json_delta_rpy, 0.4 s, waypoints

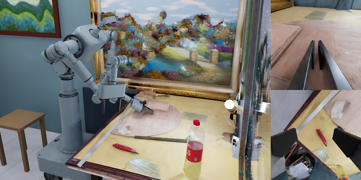R 384 -422 223, -9 -3 -100, 68 73 -8, 88. L 510 38 29, 84 22 -50, 25 -97 0, 8. Camera 986 -1686 864, -31 89 -34, 94 33 0

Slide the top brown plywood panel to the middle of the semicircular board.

{"right": {"position": {"x": 2.3, "y": 0.6, "z": 1.0}}, "left": {"position": {"x": -0.9, "y": -11.4, "z": -2.1}, "rotation": {"roll": 0.0, "pitch": -0.1, "yaw": 0.2}}}
